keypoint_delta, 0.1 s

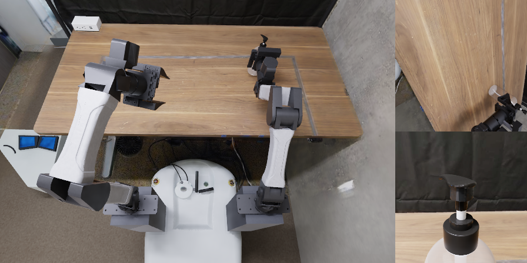R 307 767 805, 6 0 100, 100 0 -6, 65. L -96 555 433, 25 80 54, 19 -59 78, 74. Camera 868, 1 89 46, 100 -2 0

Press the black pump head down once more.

R499506499544507498462507502 L500500500500500500500500500
